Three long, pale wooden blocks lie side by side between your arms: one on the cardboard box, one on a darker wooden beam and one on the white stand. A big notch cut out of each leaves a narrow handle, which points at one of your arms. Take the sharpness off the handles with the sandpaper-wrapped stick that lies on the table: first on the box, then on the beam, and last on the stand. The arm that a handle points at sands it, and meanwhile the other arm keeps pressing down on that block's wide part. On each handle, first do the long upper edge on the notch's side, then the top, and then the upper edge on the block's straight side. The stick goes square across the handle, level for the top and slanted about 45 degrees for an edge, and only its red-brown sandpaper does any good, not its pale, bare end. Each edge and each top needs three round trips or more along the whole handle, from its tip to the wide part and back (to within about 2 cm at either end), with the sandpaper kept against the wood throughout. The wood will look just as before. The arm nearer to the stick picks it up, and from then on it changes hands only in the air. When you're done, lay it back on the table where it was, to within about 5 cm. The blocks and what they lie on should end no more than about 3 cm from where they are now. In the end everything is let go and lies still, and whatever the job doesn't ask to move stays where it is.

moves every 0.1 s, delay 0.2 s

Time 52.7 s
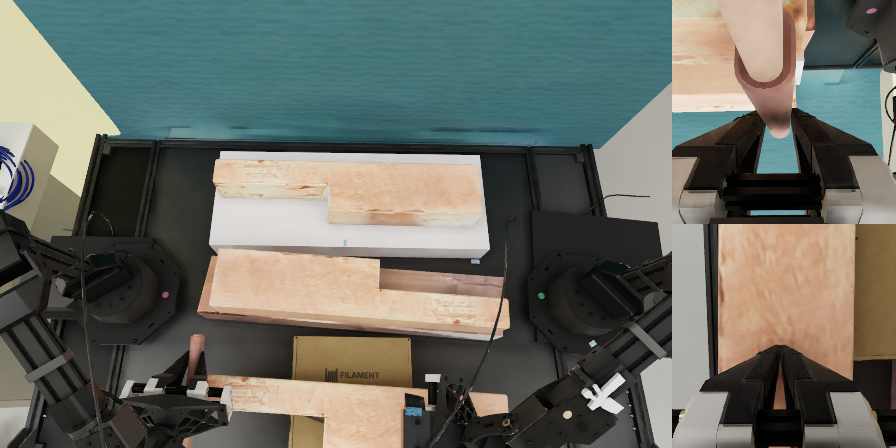C569 R526690235450587501503501600000 L442686260505561579400501506017

R506513502501501496500 L500500502
R506514503502501496500 L501500502
R506514503501501496500 L501500502
R507514503502500496500 L501500502
R506513502501500497500 L500501502
R506514503502501496500
R506513503502501496500
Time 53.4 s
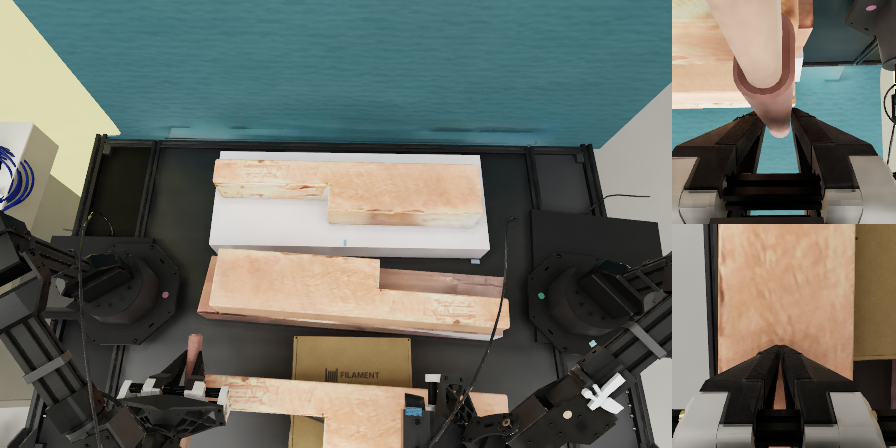C569 R526690235450587501503501600000 L442686260506560580400501507017

R507514503502500496500
R507514503501501496500
R506514503501501496500
R506514503502500496500
R506514503502500496500
R507514503502500496500 L502497499
R506513503501501497500 L503494499
R506514503501501496500 L506490489495500500490
R506514503502500496500 L510487478490499499490
R507515503502501496500 L512490461483500500490
R506514503502501496500 L512493450479499501490
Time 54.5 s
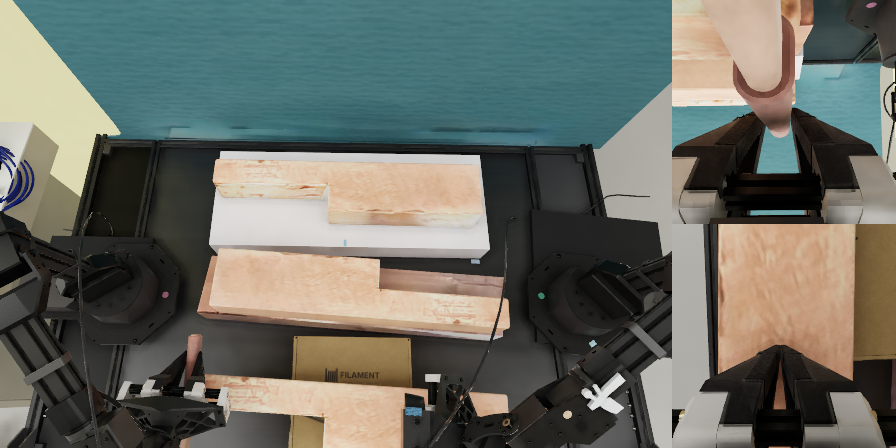C569 R526690235450587501504501600000 L443684257506562578400502506017

R506514503502500496500 L511495447478500501490
R506513503501500497500 L509496449479501501490
R507514503501501496500 L504499463485501501490
R507514503502501496500 L501500477490501500490
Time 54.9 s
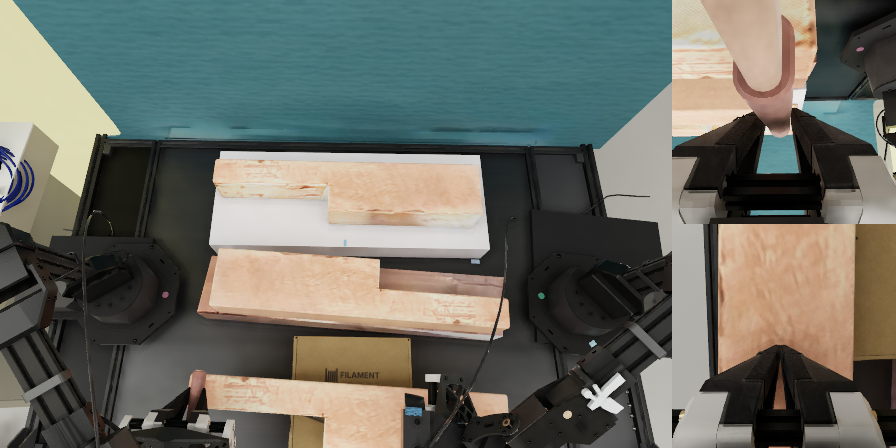C569 R526690235450587501504501600000 L446683242504578563400502504017

R507514503502501496500 L498502486494501500490
R506514503502500496500 L497503489496501499490
R506513502501500497500 L496503491496501499490
R506514503501501496500 L496503493497501499490
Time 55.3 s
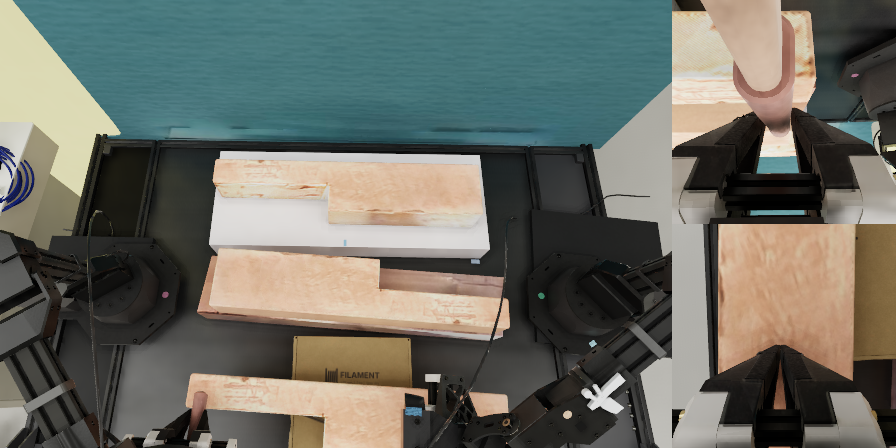C569 R526690235450587501504501600000 L446685237503581558400501505017

R506513503502501496500 L497501495
R506513503502501496500 L498499496
R506514503502500497500 L499498496494500499490
R506513503502500497500 L498499496490500500490
